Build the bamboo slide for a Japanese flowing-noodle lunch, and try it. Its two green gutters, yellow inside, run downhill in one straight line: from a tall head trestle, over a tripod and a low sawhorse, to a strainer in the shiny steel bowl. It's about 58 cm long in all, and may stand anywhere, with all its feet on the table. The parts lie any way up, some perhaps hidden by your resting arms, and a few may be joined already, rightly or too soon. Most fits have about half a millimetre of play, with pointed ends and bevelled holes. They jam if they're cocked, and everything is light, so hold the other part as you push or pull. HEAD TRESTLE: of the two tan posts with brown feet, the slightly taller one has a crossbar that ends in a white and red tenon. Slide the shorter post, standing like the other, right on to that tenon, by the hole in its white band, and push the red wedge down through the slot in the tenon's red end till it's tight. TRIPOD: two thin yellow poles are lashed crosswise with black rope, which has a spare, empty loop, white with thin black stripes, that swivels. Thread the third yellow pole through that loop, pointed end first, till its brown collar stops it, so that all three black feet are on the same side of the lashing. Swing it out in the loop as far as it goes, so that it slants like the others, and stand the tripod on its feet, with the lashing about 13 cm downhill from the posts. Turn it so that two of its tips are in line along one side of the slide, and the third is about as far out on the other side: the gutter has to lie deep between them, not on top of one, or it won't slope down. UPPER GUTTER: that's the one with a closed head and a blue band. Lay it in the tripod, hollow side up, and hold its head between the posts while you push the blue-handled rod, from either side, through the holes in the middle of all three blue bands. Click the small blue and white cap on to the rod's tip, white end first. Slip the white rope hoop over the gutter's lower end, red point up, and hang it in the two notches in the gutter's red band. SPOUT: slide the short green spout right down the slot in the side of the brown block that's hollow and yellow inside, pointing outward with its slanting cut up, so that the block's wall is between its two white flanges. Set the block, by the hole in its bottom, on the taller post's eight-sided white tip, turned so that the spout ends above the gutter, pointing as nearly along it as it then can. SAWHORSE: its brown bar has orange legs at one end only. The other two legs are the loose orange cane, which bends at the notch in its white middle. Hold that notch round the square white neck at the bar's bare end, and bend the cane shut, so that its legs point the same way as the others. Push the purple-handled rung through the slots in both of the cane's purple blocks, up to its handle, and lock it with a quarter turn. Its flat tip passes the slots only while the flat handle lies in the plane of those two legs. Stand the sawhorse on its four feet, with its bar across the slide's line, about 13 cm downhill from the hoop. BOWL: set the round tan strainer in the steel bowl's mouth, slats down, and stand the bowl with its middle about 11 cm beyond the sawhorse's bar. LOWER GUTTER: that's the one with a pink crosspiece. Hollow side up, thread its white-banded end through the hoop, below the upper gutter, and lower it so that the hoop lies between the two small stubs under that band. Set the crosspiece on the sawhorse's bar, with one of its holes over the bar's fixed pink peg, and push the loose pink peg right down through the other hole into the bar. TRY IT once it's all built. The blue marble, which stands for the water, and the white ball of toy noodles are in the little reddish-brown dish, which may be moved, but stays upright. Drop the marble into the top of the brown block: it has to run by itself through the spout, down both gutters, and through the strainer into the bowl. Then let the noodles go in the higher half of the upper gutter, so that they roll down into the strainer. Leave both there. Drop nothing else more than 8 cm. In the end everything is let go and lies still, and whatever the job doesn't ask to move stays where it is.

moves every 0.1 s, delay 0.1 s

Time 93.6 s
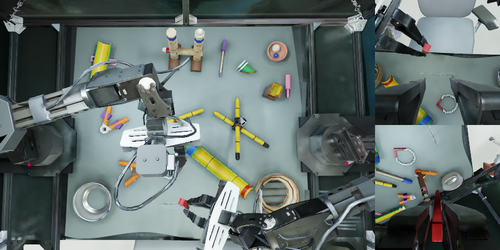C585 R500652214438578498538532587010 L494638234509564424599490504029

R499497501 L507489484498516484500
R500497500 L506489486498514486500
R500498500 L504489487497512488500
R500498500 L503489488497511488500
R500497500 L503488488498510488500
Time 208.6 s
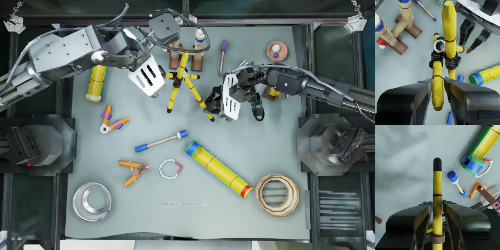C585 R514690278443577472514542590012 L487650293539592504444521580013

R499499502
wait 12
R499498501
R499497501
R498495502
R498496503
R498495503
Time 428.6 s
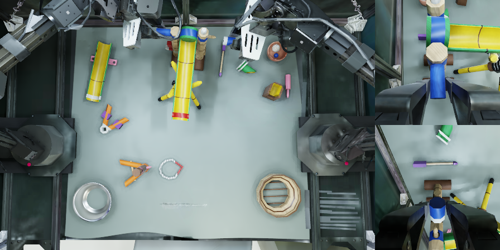C585 R531671323473596507513497599022 L486669329566575495511497599017

R493500503 L499504499
R492502503499498499490 L499504499
R492502503 L499503499
R492502502500498500490 L499504499
R492503503 L499504499
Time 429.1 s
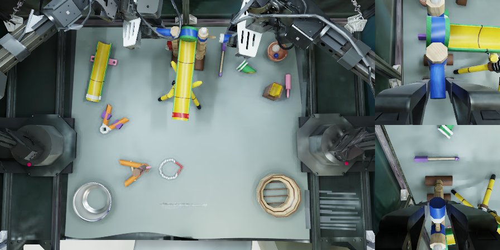C585 R528670324473596506512497599022 L486669329566575495511497599017

R495503502 L499503499
R497503502 L499503499
R498502501 L499503499
R498502501 L499504499
R498502501 L499503499
R498502501 L499504499
R498502501 L499504499
R499502500 L499503499
R499502501 L499504499
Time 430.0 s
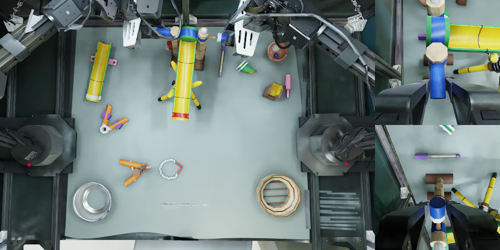C585 R527671325473596506511497599022 L486669329566575495511497599017

R499502501 L499504499
R499502500 L499504499
R499502500 L499503499
R499502500 L499504499
R499502500 L499503499
R499503500 L499504499
R499502500 L499504499
L499504499
L499503499
L499503499
L499504499
L499503499
L499504499
L499503499
L499503499
L499503499
R497500500499499499490 L499503499
R495499501 L500502500
R494499500 L500501500
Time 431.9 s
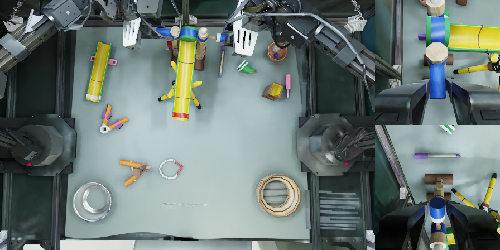C585 R526671325474596505510497599022 L486669329566575495511497599017

R494499501499500499490 L500500501
R494499501 L501499500
R494500501
R495499501 L501499501
R495500501 L502498501501500500490
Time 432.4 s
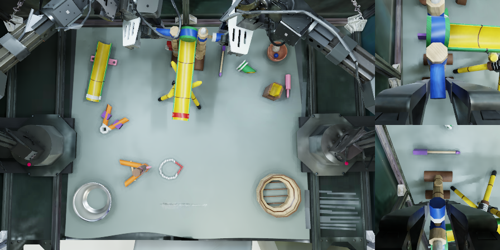C585 R523671325474596504509498600022 L486669329566575495510498599017

R495500500 L502499501
R495500501 L502499501
R494500500 L502498500
R493500500 L502498499
R495500499 L502498499
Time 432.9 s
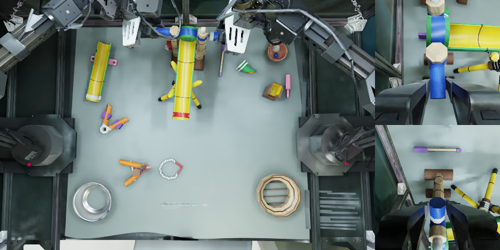C585 R522671326475597504509498600022 L486669329566575495510498599017

R497500499 L502498500
R497500499 L502498500
R498501499 L503498500
R497500499 L503498499
R498500499 L502498499
R498500499 L503498499
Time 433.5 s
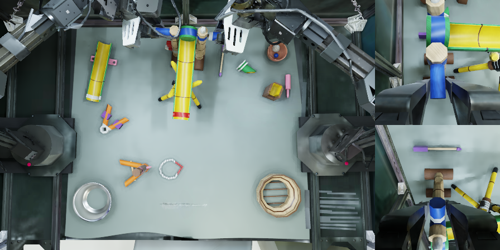C585 R521671326475597504510498599022 L486669329566575495510498599017

R498500499 L503498499
R498500499 L503498499
R498501499 L503498499
R498501498 L503498499
R498500499 L503498499
R498500498 L503498499
R499500499 L502498499
R500500500 L501498500
R501498500 L499498500
R502499501 L498498500
R502499501500500500519 L498498501500501499526
R502499500500500499519 L498498501500501499526
R502499501500501499516 L499497502501500499519
R503499501 L500494504
R503500502 L500493505
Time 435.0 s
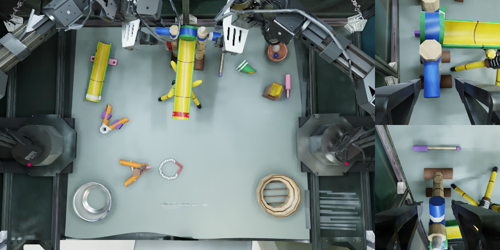C585 R521670326475597504510498600039 L485671328565576493512499599042

R503499502 L499493505
R503499502 L499493506
R504500502 L499493505
R504500502 L499493505
R503500501 L499493505
R503500501 L499493505
R503500501 L499494504
R503499502 L499494504
R503499502 L499493504
R502499501 L499493504
R503499502 L499494504
R503499502 L499494503
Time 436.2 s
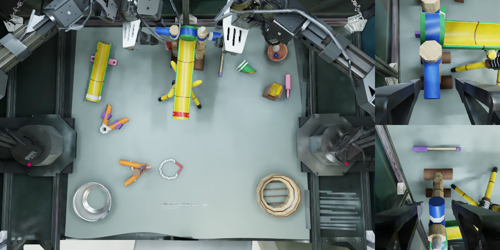C585 R521671326475597504510498599039 L486671328565575493512498599042

R502499502 L499494503
R502499502 L499494504
R502499502 L499494503
R503499502 L499494503
R502499501 L499494503
R503499502 L499494503
R502499502 L499494503
R502499502 L499495503
R502499501 L499496502
R502499501 L500497502
R502499502
R502499502
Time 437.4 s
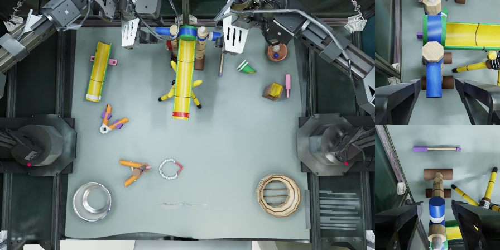C585 R521671326475597504510498599039 L485670328566575494511498599042

R502499501
R502499501
R502499501
R502499502
R502499501
R505489501 L493491501
R507478501 L485483502
R510471502501500501500 L480476503
R512468505503500501500 L478476504
R518475518509500500500 L486484502
R524483528514500499500 L494493500
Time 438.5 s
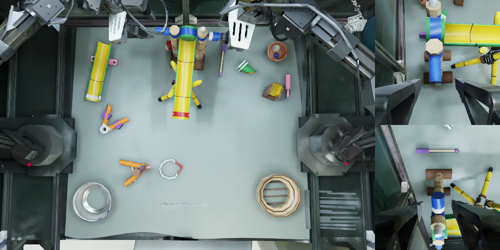C585 R525663327477597507510496599039 L478661329566575495512497599042

R520489525511500499500 L499498500
R522495525512500498521
R525498527514499497521
R525497527514499497513
R528497529515498496500
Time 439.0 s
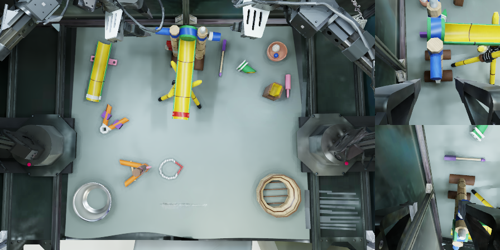C585 R534660339479594526509476597060 L478661329566575495512497599042

R531496530516498495500
R528496526514498495500
R530494526515497494500
R531494526516496493500
R527494522513497494500
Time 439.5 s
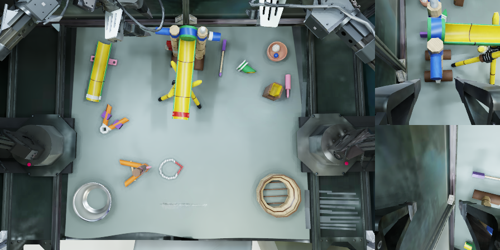C585 R545658351484587546503454589060 L478661329566575495511497599042

R529493522514496493500
R531492523516494491500
R525494517512495493500
R526492517513495491500
R529490518515493490500
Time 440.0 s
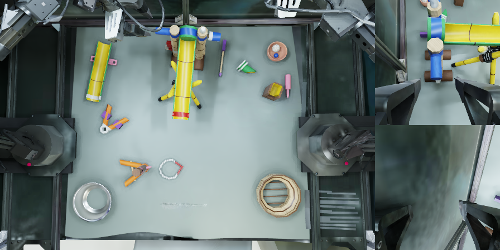C585 R555654360488578561494438578060 L478661329566575495511497599042

R532488519517492487500
R534487519518491487500
R532488515517491486500
R530488513516490485500
R528490509515489484500
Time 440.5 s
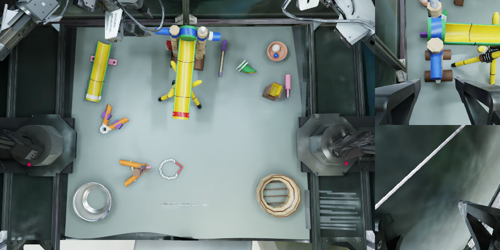C585 R568649367492562578472423558060 L478661329566575495511497599042

R525490507515489484500
R522492504514488484500
R520493502513488484500
R518494500512488484500
R516496498511488483500
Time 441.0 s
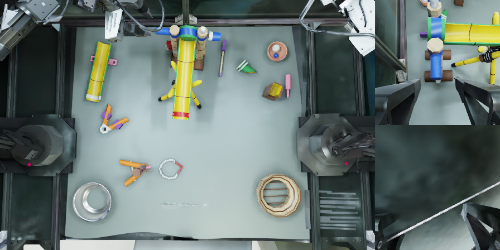C585 R577644369490546588448422535060 L478661329566575495511497599042

R514499495510487482500
R513501493510486482500
R511503491509486483500
R509505489508486483500
R506508487507486483500
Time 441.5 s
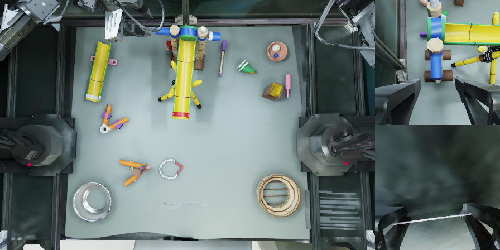C585 R582643367482536592425434511060 L478661329566575495511497599042

R505510485507485483500
R504514483506485483500
R503516482506485483500
R502518480504485483500
R501520478504485483500
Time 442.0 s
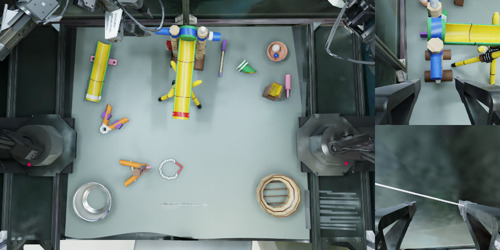C585 R583646360470531590412455486060 L478661329566575495511497599042

R500524475502484483500
R499526474502483484500
R499530471500483484500
R499531470500483485500
R499533467499483485500
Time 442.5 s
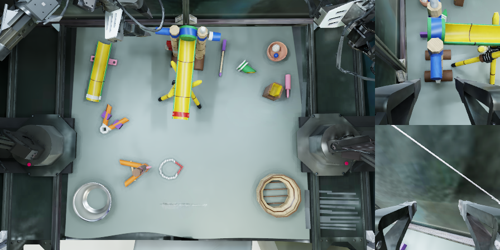C585 R583654348456536582410478462060 L478661329566575495511497599042

R499536466499484486500
R500527476498489490500
R499527476497489492500
R500530472497488490500
R500528475497490492500
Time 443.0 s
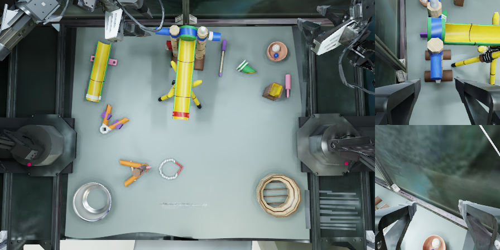C585 R583664337447544573418494444060 L478661329566575495511497599042

R500528473496489492500
R500531469496487492500
R500530471496489492500
R500531470495489493500
R499532467494488493500
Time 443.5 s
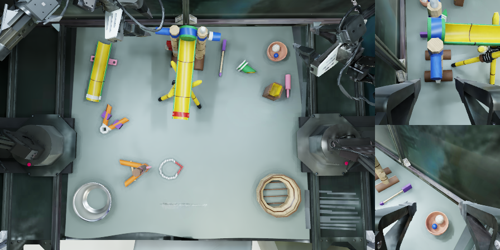C585 R583673325441552562428502430060 L478661329566575495511497599042

R501531467494488493500
R501531466494488494500
R501532464494487494500
R501532463493488495500
R500532463493488495500
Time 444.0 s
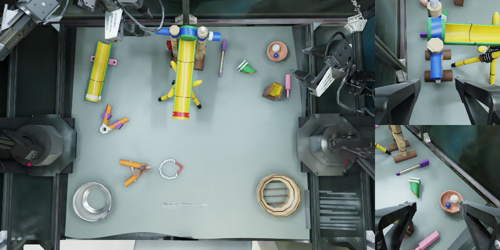C585 R583684311437561547444506417060 L478661329566575495511497599042

R500532462493488496500
R500533461492488496500
R500523472493492498500
R498524477494494499500
R498526479495495500500
